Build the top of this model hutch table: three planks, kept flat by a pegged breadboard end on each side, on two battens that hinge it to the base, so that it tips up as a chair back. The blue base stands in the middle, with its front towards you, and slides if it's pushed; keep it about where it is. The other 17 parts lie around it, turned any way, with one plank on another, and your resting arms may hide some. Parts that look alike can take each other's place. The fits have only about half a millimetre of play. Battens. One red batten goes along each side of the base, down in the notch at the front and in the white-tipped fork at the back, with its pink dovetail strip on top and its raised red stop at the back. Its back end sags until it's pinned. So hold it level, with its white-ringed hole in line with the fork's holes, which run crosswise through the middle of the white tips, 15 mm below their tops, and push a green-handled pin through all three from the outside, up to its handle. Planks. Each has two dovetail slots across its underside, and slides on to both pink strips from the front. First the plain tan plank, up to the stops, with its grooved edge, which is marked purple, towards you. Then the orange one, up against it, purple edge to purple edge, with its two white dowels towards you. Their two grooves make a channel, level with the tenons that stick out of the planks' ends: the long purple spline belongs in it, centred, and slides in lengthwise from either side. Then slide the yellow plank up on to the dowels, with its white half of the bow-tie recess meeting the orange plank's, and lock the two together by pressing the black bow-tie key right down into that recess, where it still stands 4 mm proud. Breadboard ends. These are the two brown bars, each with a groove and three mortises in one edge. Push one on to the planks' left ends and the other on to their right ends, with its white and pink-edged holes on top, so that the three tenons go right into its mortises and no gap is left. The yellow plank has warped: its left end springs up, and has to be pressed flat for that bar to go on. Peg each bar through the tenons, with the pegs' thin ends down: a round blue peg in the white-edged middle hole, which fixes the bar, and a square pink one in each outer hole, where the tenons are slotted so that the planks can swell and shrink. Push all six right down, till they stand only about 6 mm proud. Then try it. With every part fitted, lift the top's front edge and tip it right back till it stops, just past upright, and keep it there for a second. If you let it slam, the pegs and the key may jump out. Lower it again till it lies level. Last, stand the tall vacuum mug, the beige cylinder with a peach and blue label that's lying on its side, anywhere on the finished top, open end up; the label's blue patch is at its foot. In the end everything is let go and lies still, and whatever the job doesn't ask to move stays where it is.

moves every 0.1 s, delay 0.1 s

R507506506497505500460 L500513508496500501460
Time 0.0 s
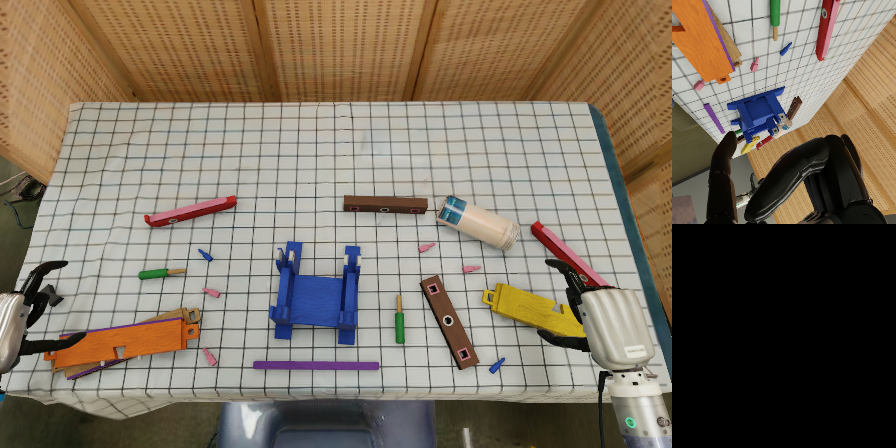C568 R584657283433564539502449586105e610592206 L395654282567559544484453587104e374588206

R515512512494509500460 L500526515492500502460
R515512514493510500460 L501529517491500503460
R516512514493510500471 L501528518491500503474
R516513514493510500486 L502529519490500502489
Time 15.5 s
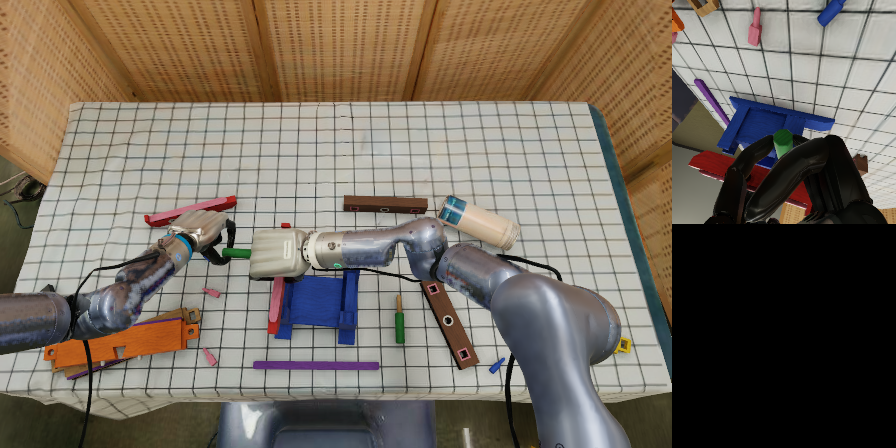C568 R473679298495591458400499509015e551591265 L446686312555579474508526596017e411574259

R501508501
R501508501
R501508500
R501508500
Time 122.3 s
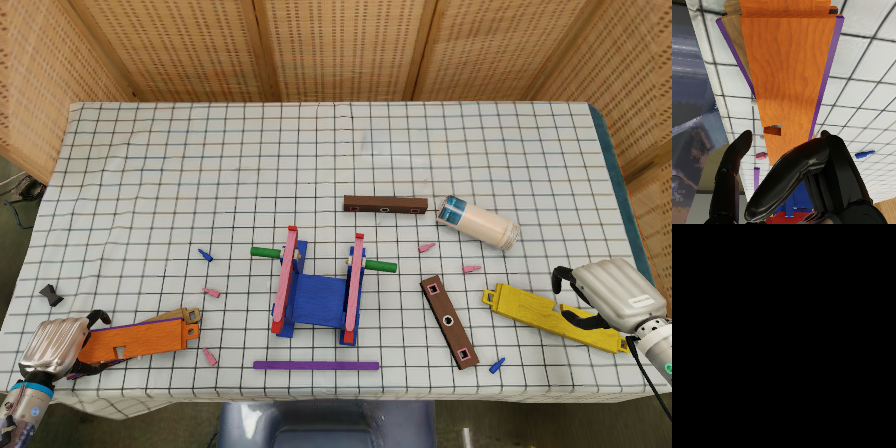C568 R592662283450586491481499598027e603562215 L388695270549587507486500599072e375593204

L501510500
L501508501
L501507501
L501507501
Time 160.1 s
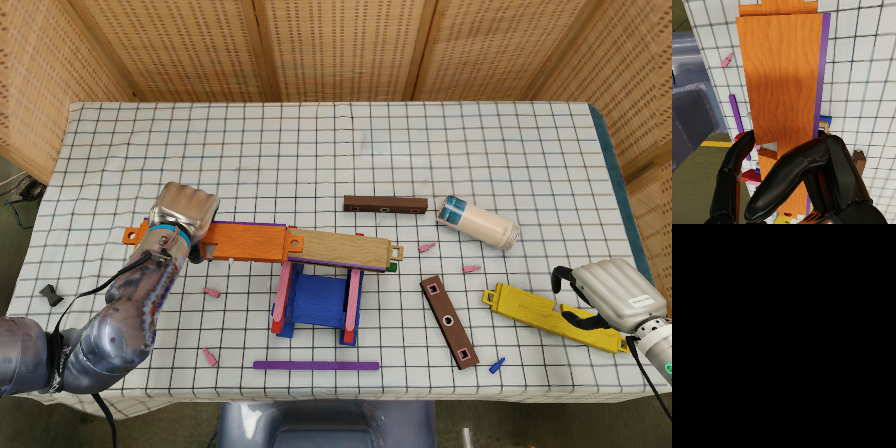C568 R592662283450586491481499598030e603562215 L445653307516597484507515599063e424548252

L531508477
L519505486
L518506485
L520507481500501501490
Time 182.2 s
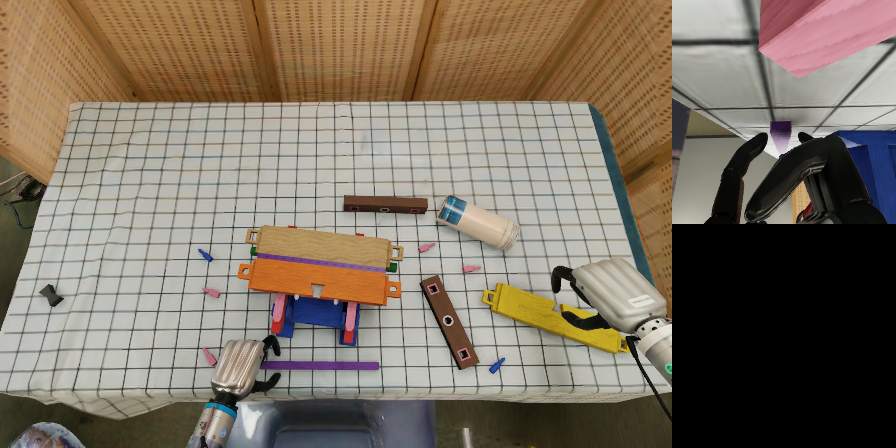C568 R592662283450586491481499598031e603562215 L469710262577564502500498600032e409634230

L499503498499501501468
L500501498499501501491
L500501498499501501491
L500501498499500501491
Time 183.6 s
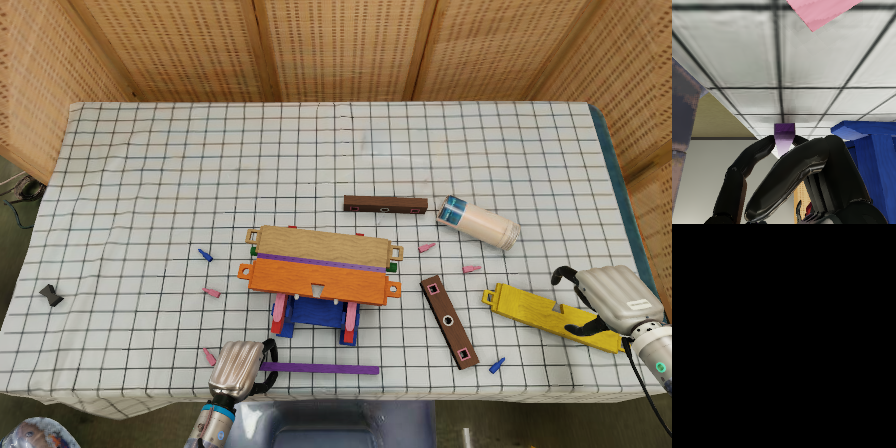C568 R599672283450586495494502600070e605569216 L469705261576565499501500600015e406631232

R520529497496511501500 L492463505502501498490e481482505
R519527498496510501500 L488465505503501498490e478479504
R519527498497510500500 L483466506503501496490
R519528498497510500500 L478467507503502496490
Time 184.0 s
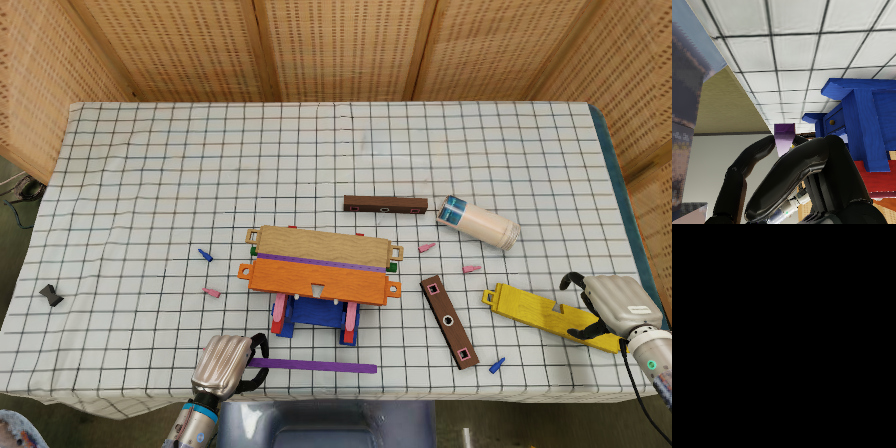C568 R606682283449586498507507600070e607576217 L466693262578563499504497600015e400625235

R511517498498507501500 L486479505
R511516499498506500500 L486481506502502499490
R514521500498507500500 L482475508502503498490
R516526500497509501500 L476470512503503498490
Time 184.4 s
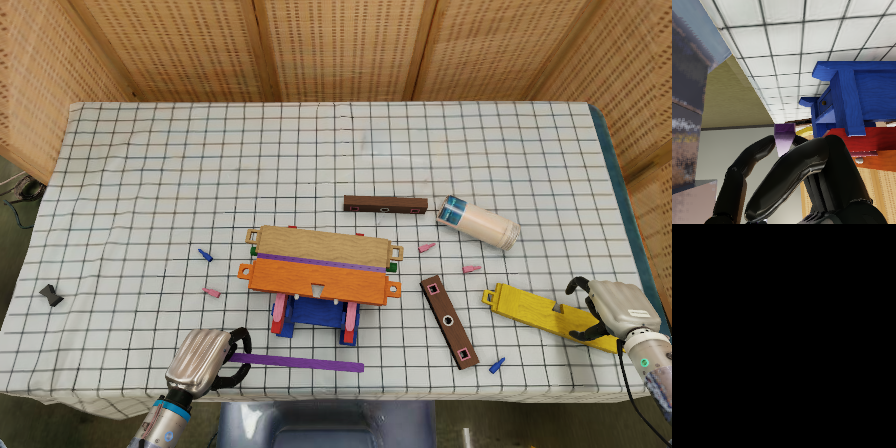C568 R611690283448586501518509598070e608582219 L459683264580560498506495600015e394615237

R510516499498506500500 L485481508
R505512499 L484483510501503500490
R503514499499502500500 L482478512501504499490
R504517498 L475473518502504500490
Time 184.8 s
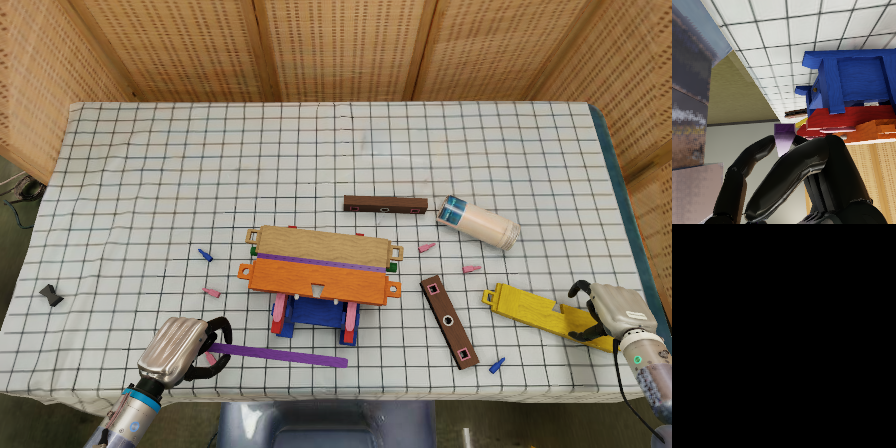C568 R615697283448586503525511596070e608588220 L452675267581558496510494599015e389601240

R503511498 L485483511501503500490
R501504499 L483486514502503502490
L481485518
L474482525501503502490
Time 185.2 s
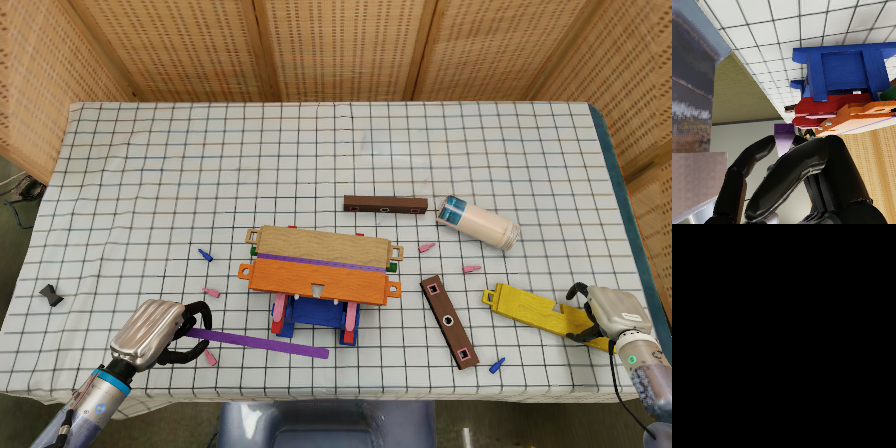C568 R616700283448586503526512596070e607591221 L443668274581558493513493599015e388585242

L484488515501503501490
L484490518501502502490
L482491522499502501490
L476488529501502503490
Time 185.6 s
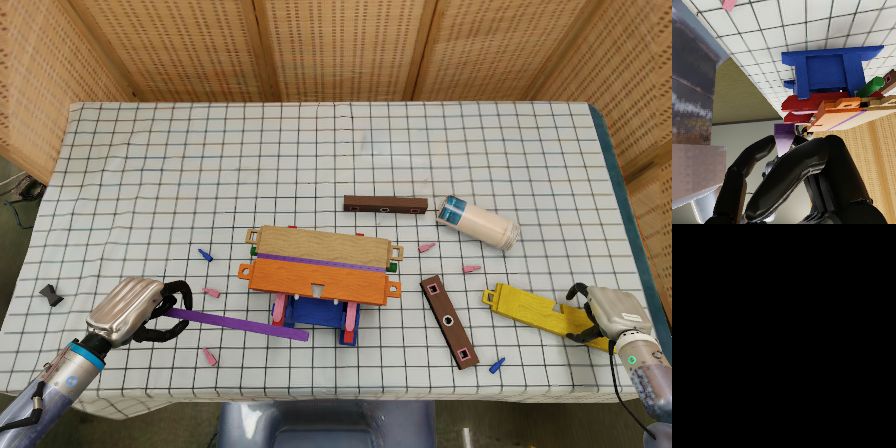C568 R616700282448586503526512596070e607591221 L436664282581558491516494599015e390575243

L485492518501502503490
L487495519500501503490
L484496524499500502490
L479494531500500503490
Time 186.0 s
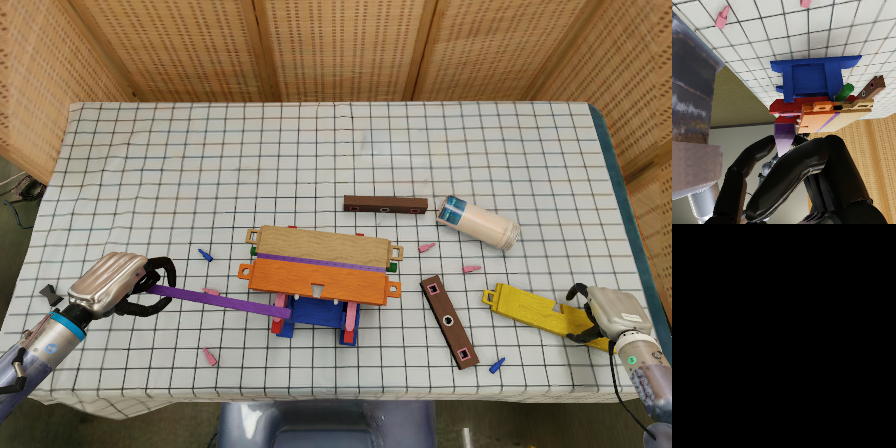C568 R616700282448586503526512596071e607591221 L429661291579561490516496599015e393568244

L487496519
L488499519500501503490
L486501525499500503490
L483501532500499504490
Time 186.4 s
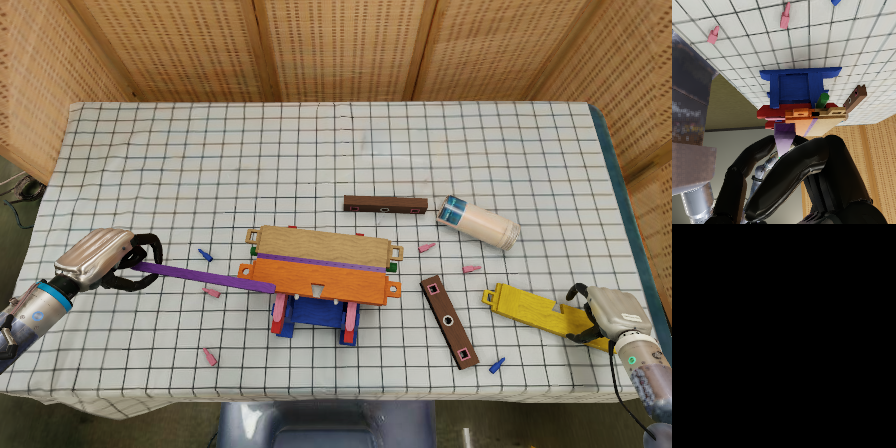C568 R616700282448586503526512596071e607591221 L422661301577563490515497599015e395567246

L484506530500498503490
L486509527500499503490
L489509523500499502490
L493507518
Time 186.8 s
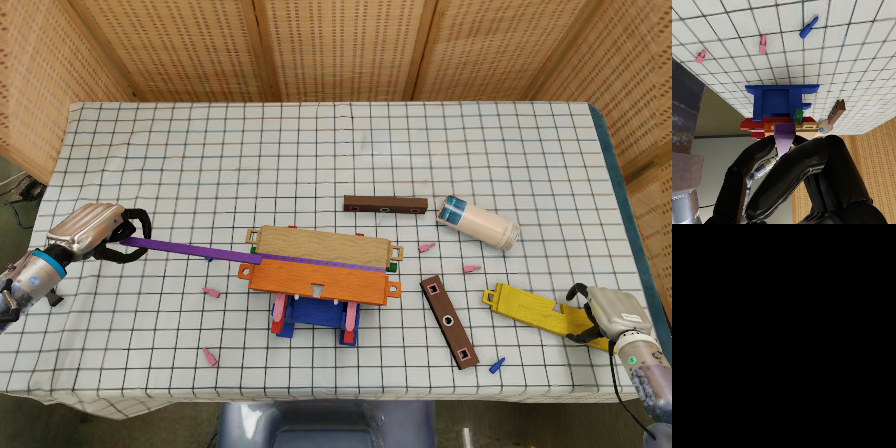C568 R616700282448586503526512596071e607591221 L415663311574566492512498599015e397569248

L497510508
L500512502500500501490
L501512499
L502509499e495509498
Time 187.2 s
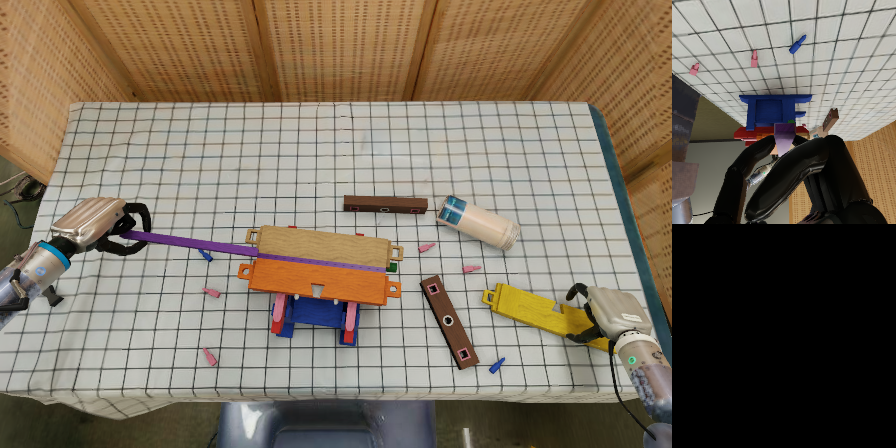C568 R616700282448586503526512596071e607591221 L413668314573568493511498599015e397574250

L501509499e495509497
L501508499
L502507499
L502507499
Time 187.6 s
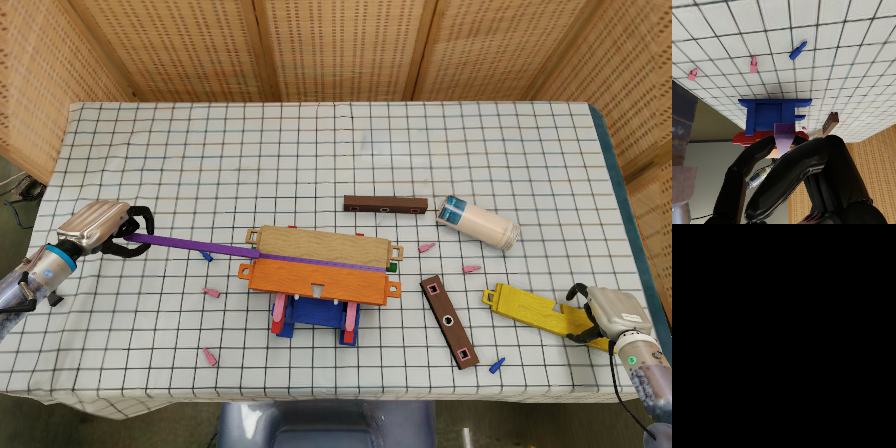C568 R616700282448586503526512596071e607591221 L413671314573568492511499599015e396577249

L502505500
L502502500
hold
hold
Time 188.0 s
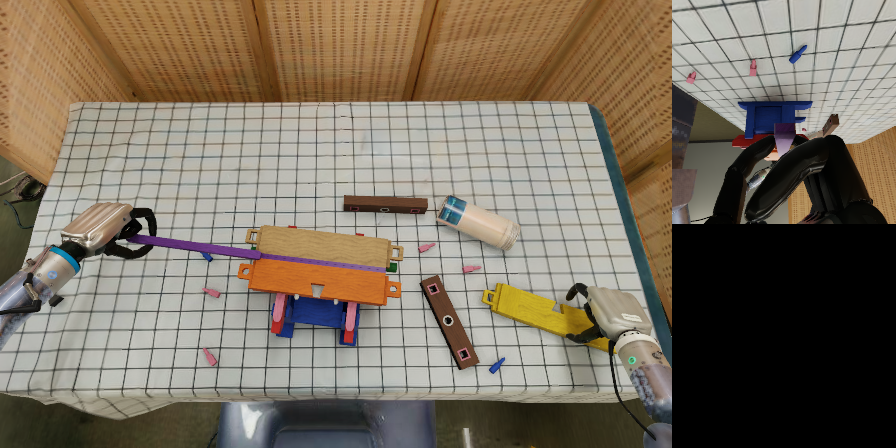C568 R616700282448586503526512596071e607591221 L413673314573568493511499599015e396578250

hold
hold
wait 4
L492499500500498500490
L484498500500497500490
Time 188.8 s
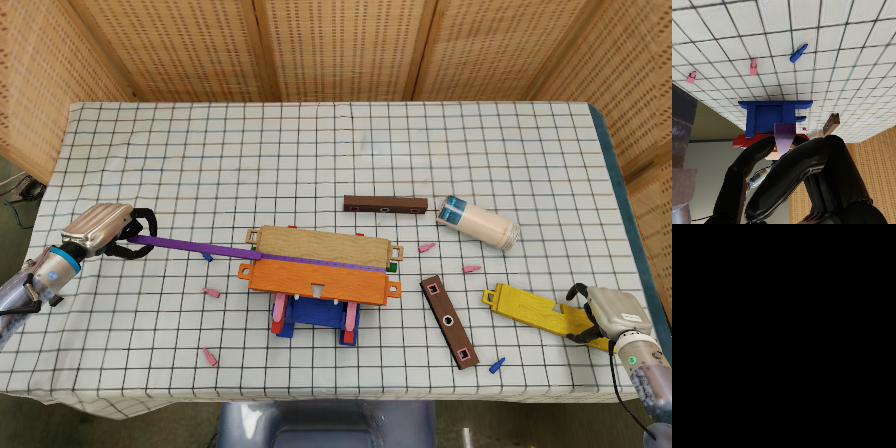C568 R616700282448586503526512596071e607591221 L413673314574567493511499599015e395578249

L486498500
L492503500
L496508499
L498510499
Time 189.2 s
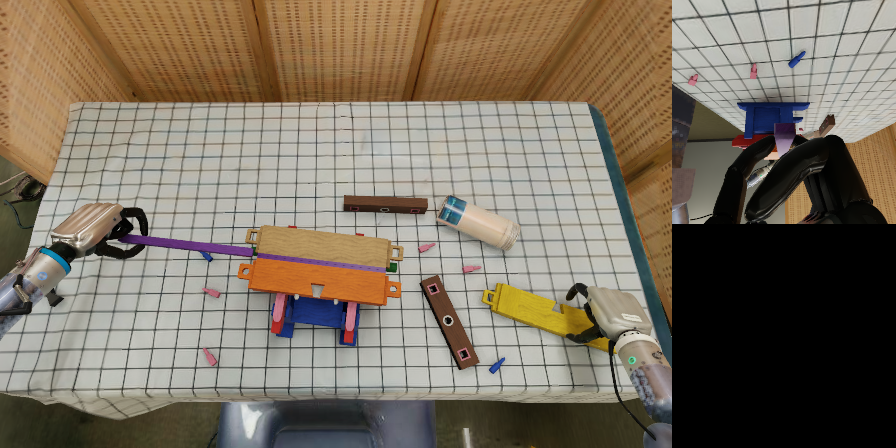C568 R616700282448586503526512596071e607591221 L409673314574567495509498600015e394579249

L500509499
L504505500
L506502500
L508500500
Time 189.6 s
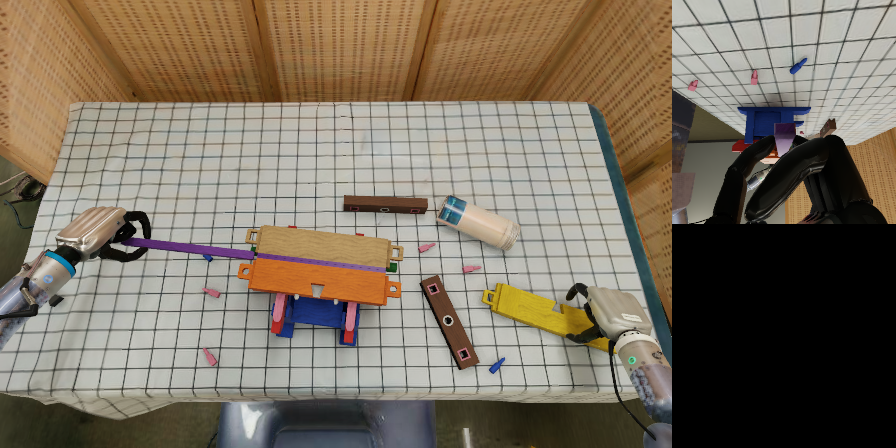C568 R616700282448586503526512596071e607591221 L410676314574567494509498600015e394581249

L508499500
L508499500
L508499500
L507498500
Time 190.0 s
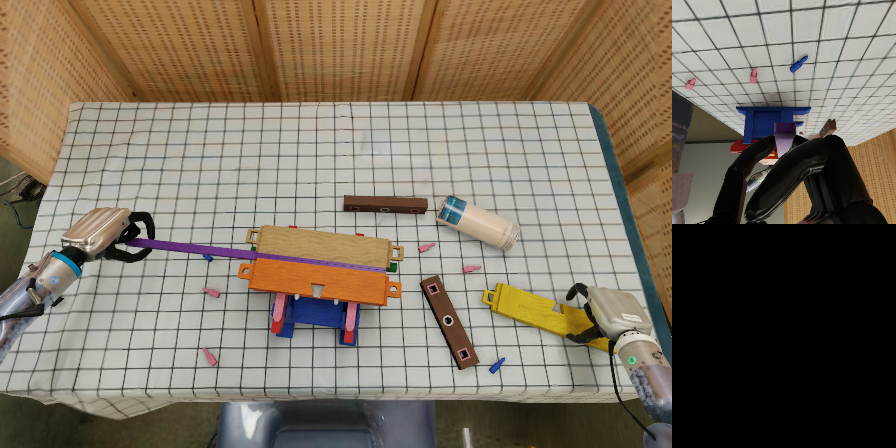C568 R616700282448586503526512596071e607591221 L411676314573568495508499600015e395581249

L507498500
L507498500
L507498501
L507498501
L506499500
L506499500
L506499500
L506499500
L506499500
L506499500
L506499500
L506499500
L497500501
L488501501
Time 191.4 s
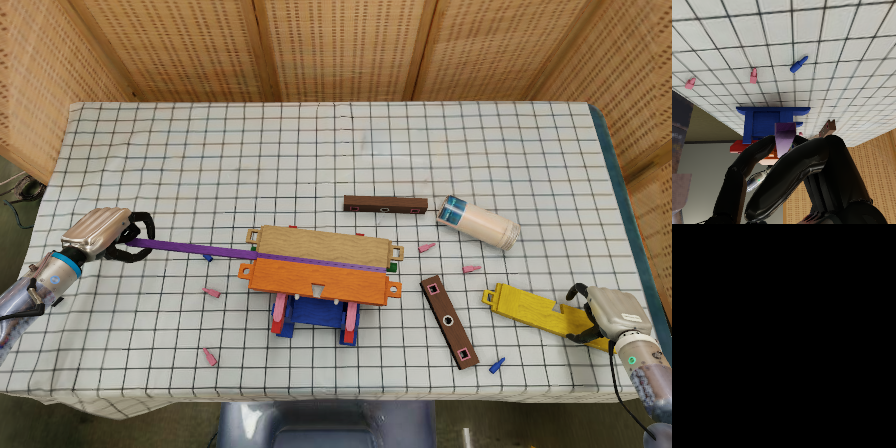C568 R616700282448586503526512596071e607591221 L412676314573568495508499600015e395580249

L489493500
L492485500
L497480501500500502490
L497481501
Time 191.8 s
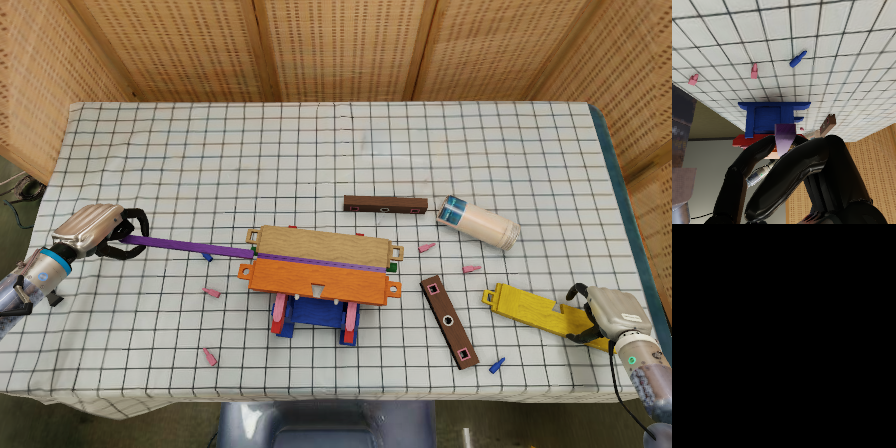C568 R616700282448586503526512596071e607591221 L410671314574567494510498600015e395578248

L504489499
L509496498
L512500497
L506500499
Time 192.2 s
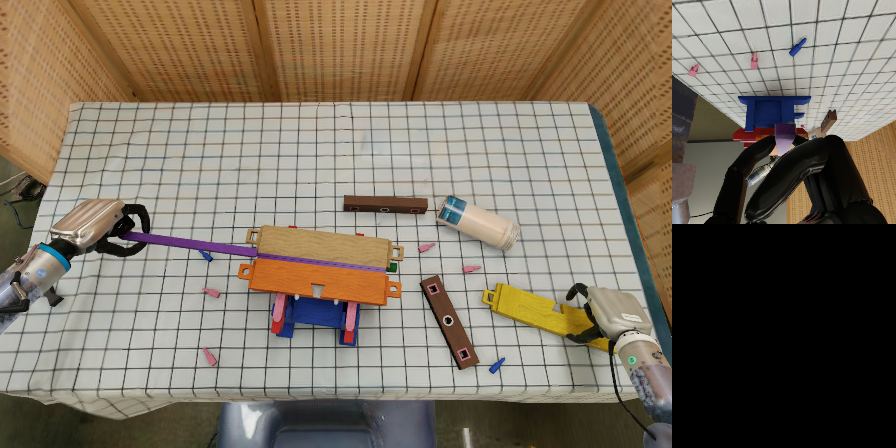C568 R616700282448586503526512596071e607591221 L414668314573568494510498599015e396573249

L501504500
L497507500
L497509499
L496506500
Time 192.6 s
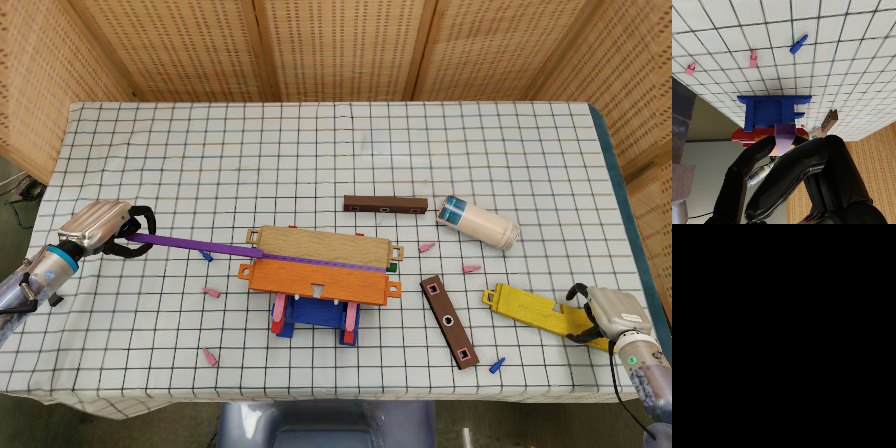C568 R616700282448586503526512596071e607591221 L415670314573568494510499599015e396574249

L497506500
L497507500
L497508500
L497505500
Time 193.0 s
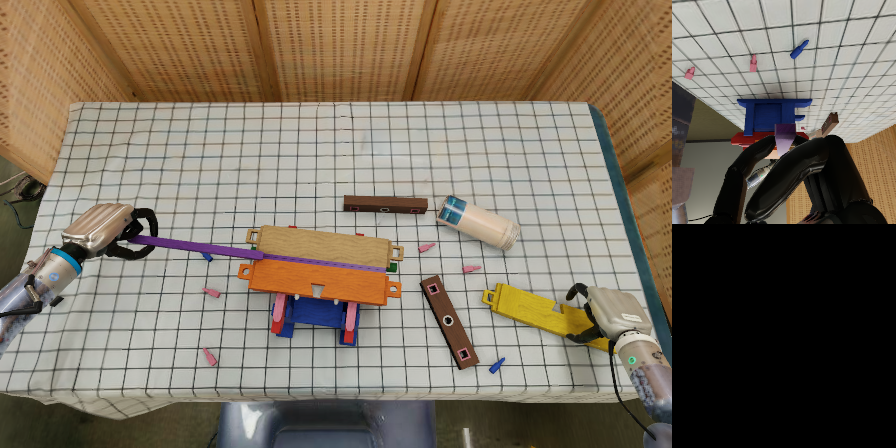C568 R616700282448586503526512596071e607591221 L415672314573568494510499599015e396576249

L497502500
L496501500
L496501500
L497501500
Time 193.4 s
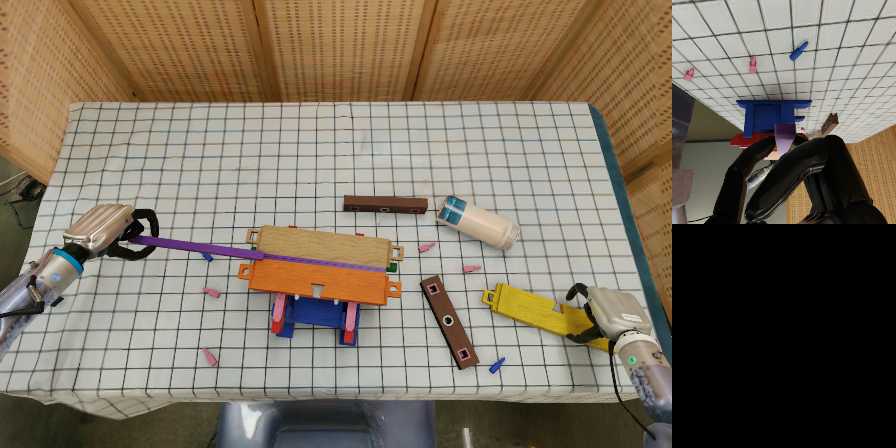C568 R616700282448586503526512596071e607591221 L415672314574568494510498599015e396577249

L498501499
L498501499
L498501499
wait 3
L491500501
L483500501500499499490
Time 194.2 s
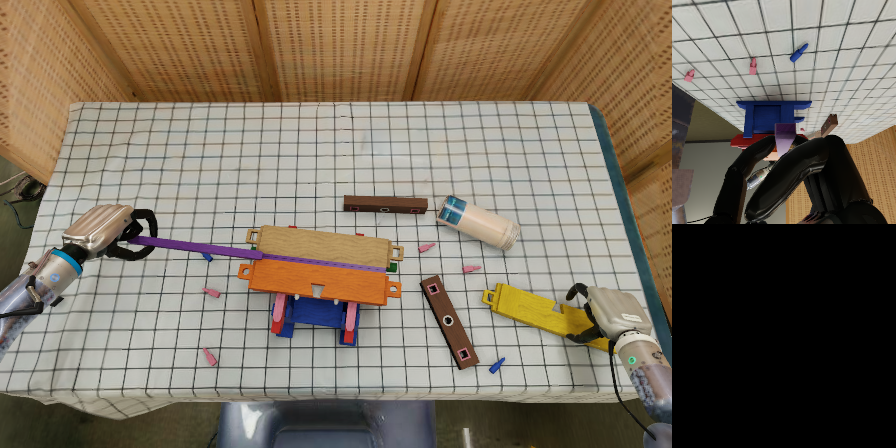C568 R616700282448586503526512596071e607591221 L414673314573568494510499600015e395577249

L488500501
L496503501
L499505502
L500508501
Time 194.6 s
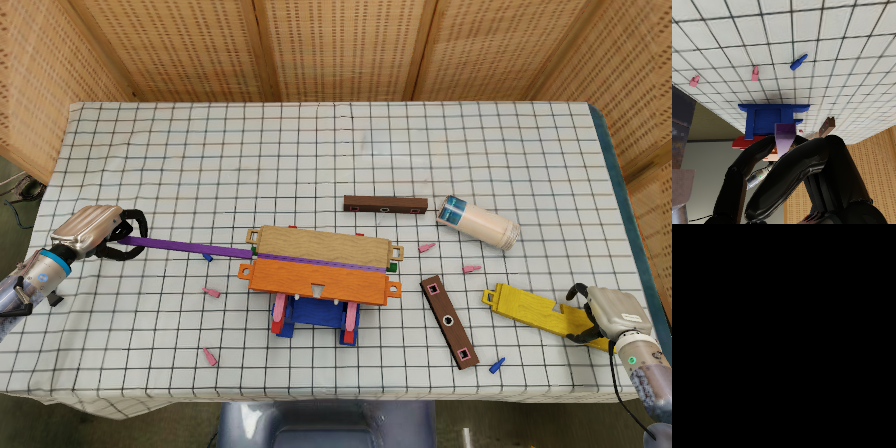C568 R616700282448586503526512596071e607591221 L409674314574567495508499600015e394580248

L502509501
L506505501
L509500501
L511498501
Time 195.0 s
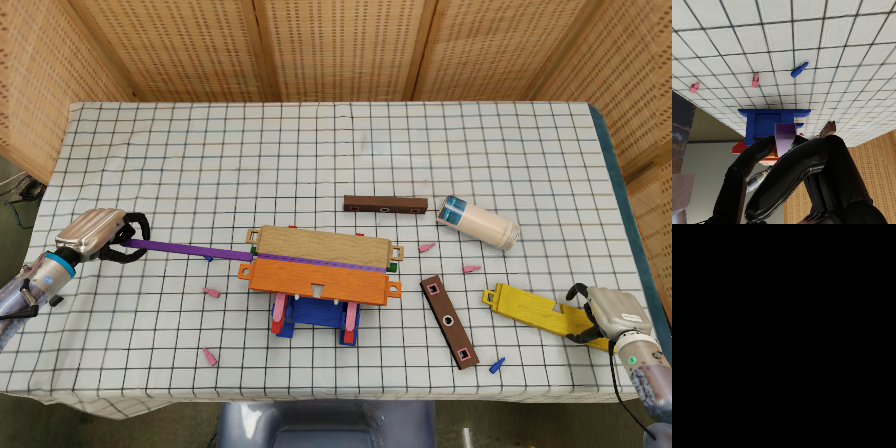C568 R616700282448586503526512596071e607591221 L409677314573568494509499600015e394582249

L511497502
L511497502
L509497501
L506497501
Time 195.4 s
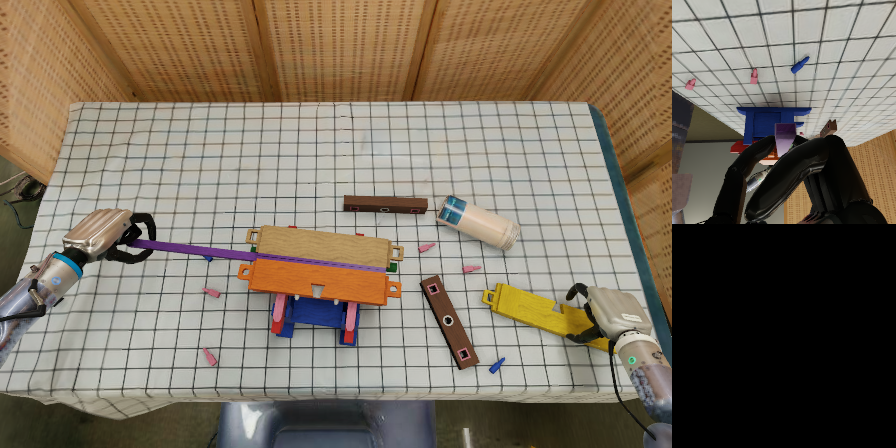C568 R616700282448586503526512596071e607591221 L412677313573568494508499600015e395581249

L504498502
L503498502
L503498502
L503498502
L503498502
L503498502
L502498502
L501499501
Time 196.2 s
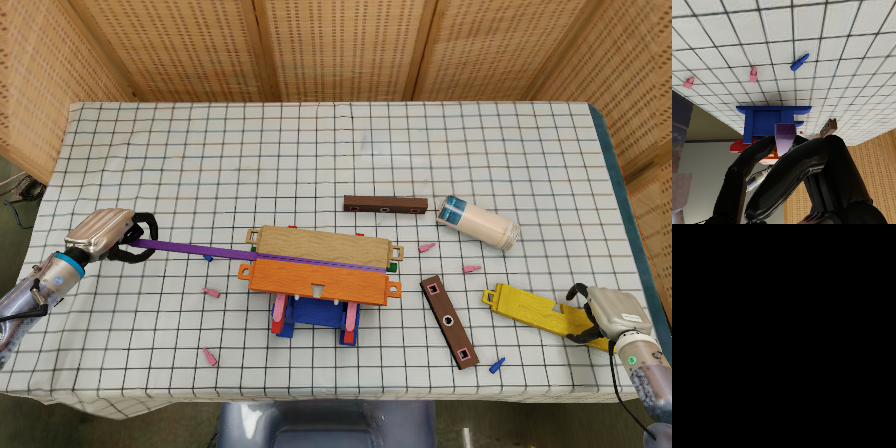C568 R616700282448586503526512596071e607591221 L413676314574567495509499600015e395581249

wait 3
L508499499
L515500498
L517500498
L514500498
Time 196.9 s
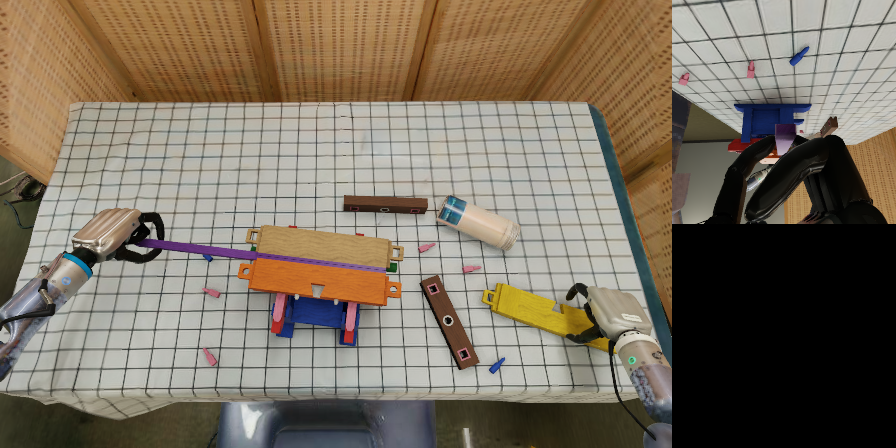C568 R616700282448586503526512596071e607591221 L416676313573568495508498600015e396580250

L516499498
L518499498
L517500497
L518500497
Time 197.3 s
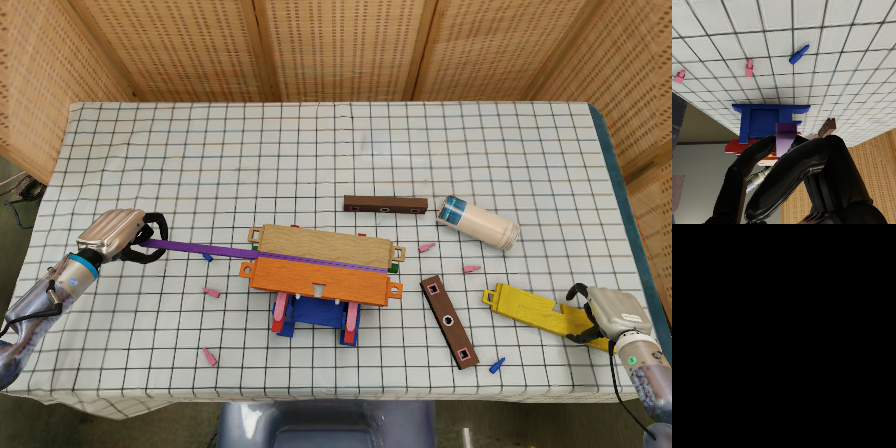C568 R616700282448586503526512596071e607591221 L418676314573568497506498600015e397579251

L519500496499502498490
L521500496499503498490
L518501496499503498490
L514501496499503498490
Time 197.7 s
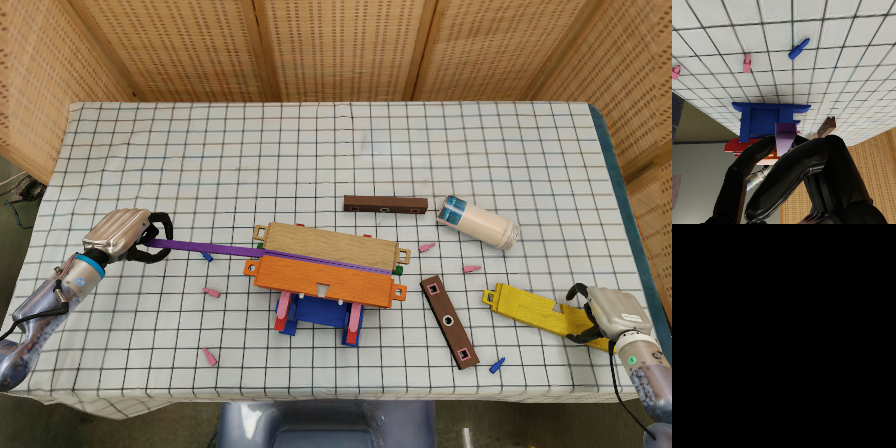C568 R616700282448586503526512596071e607591221 L421676314573568497506498600015e398579251

L512502495499503499490
L512501495499503499490
L512501495500503499490
L512501496500503498490
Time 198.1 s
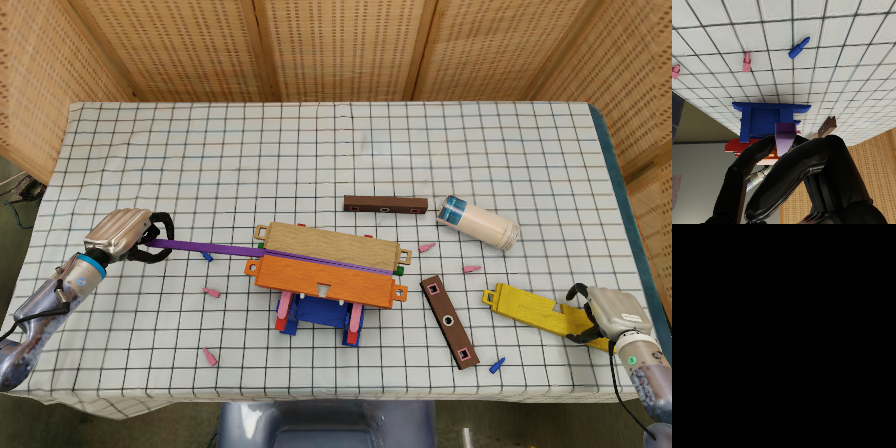C568 R616700282448586503526512596071e607591221 L421676314573569497506498600015e398579251

L512502496499502498490
L512501496499502498490
L512501496499503499490
L511501497499503499490
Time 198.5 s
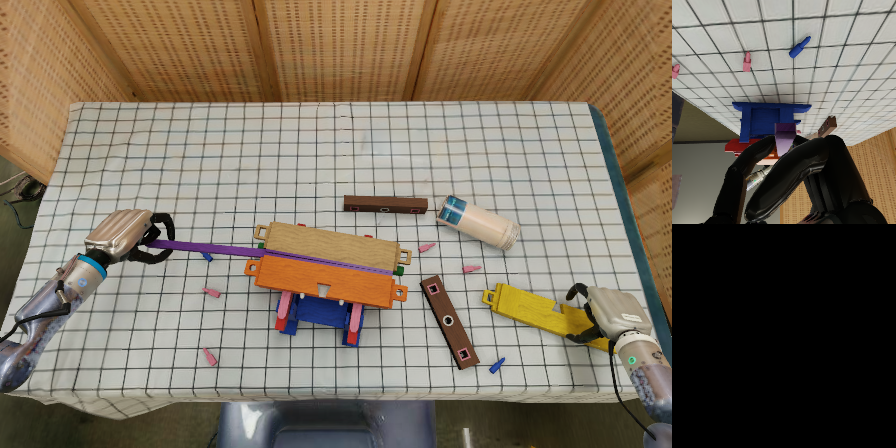C568 R616700282448586503526512596071e607591221 L421676313573568497506498600015e398579251

L511501497
L510501496
L510501496
L510501496
L510501496
L510501496
L510501496
L510500497
L510500497
L510501496
L510501496
L513500500500504499490
L516499502500505499490
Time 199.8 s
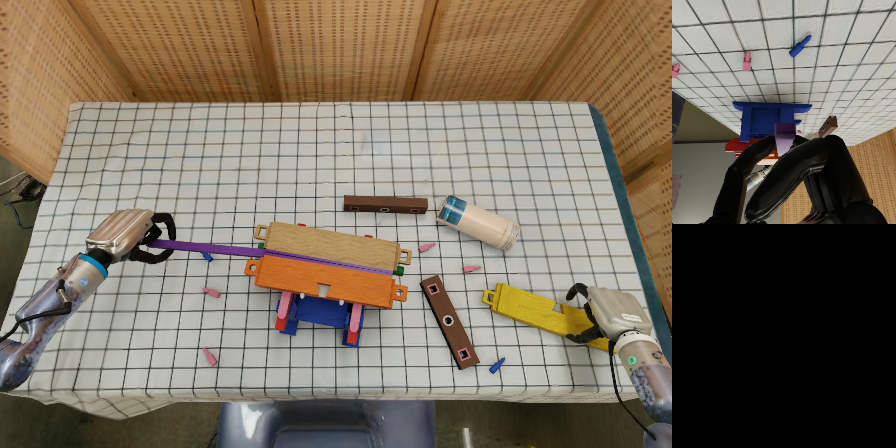C568 R616700282448586503526512596072e607591221 L422676314573568496507498600015e398579252

L518498503500505499490
L516499500499504499490
L516499500499504498490
L516499501500505498490
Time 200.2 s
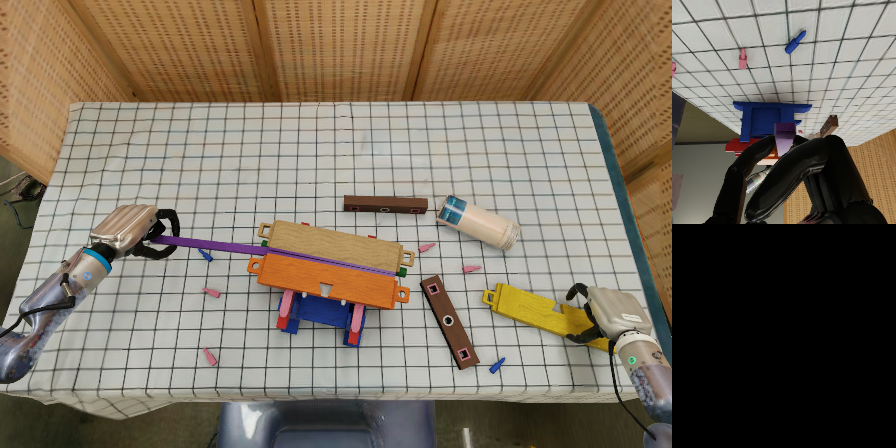C568 R616700282448586503526512596072e607591221 L423676315573568494509499600015e399579252

L517498503500505499490
L518498503500505499490
L516498501500504498490
L513499498500503498490
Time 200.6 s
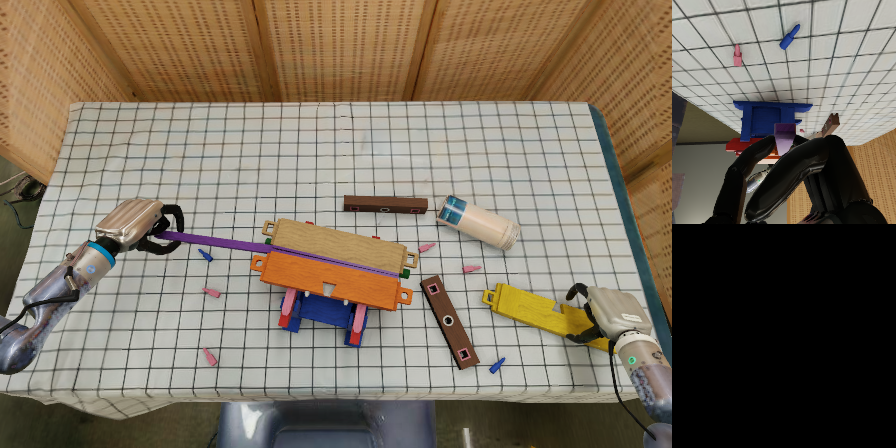C568 R616700282448586503526512596072e607591221 L425675317573568492512499599015e400578253

L512500497500503498490
L512500497500503499490
L512499497
L512499497499502498490
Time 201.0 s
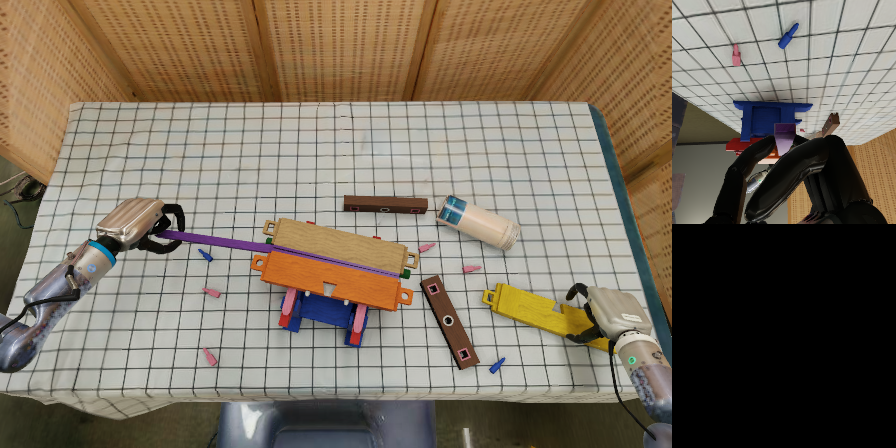C568 R616700282448586503526512596072e607591221 L425675317572569492512498599015e400579253

L512499497499502498490
L512499497500503498490
L512499497500503498490
L511499497500503498490
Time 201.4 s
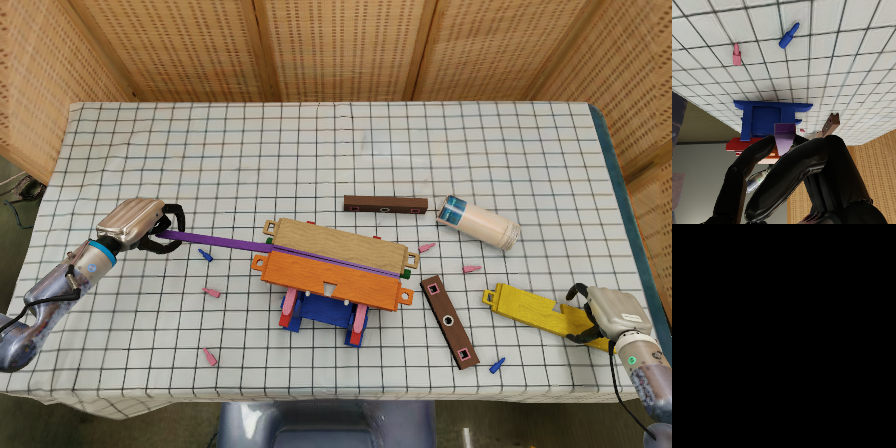C568 R616700282448586503526512596072e607591221 L426675317573568492512499599015e400578253

L511500497
L511500497
L511500497
L511500496
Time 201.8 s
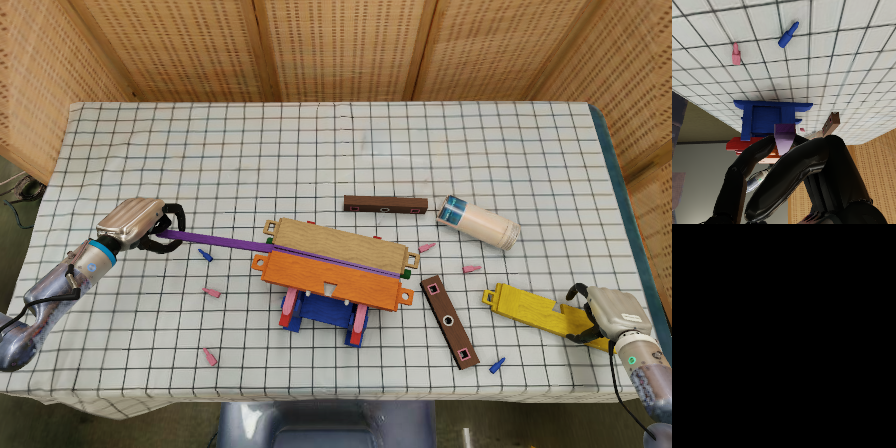C568 R616700282448586503526512596072e607591221 L426675317573568492512499599015e400578253

L515499500500504499490
L517498503500505499490
L519498504500505499490
L516499501500504499490
L516499500500504498490
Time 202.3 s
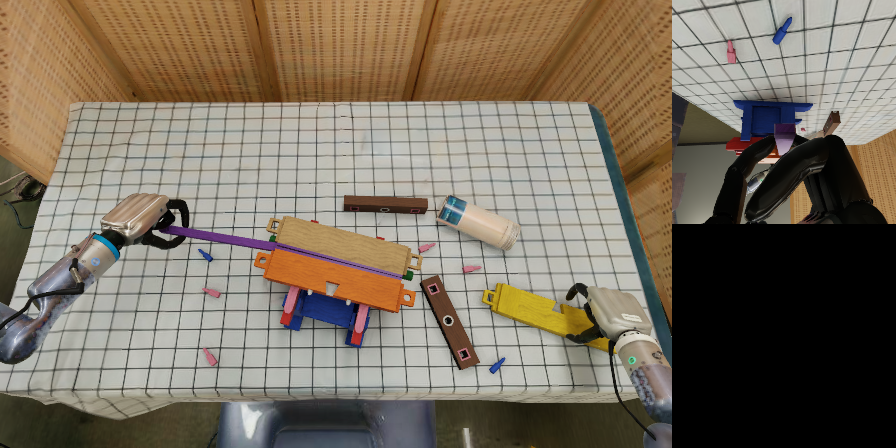C568 R616700282448586503526512596072e607591221 L428674320572569490515499599015e401578254

L516499501499504498490
L517498502500505498490
L518498502500505499490
L516499501500504499490
